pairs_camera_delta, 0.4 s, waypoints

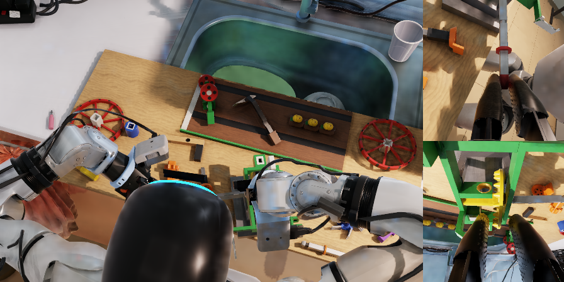R 79 81 785, -6 7 100, -99 10 -7, 23. L -74 106 816, 74 56 37, 10 45 -89, 9. Camera 860, 0 -47 -88

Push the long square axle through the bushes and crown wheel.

R: position x=+1 y=-2 z=-15 rotation rx=+0.1 ry=+0.1 rz=+0.2 grip=+1 | L: position x=+6 y=-1 z=+0 rotation rx=-0.1 ry=-0.2 rz=+0.6 grip=-9
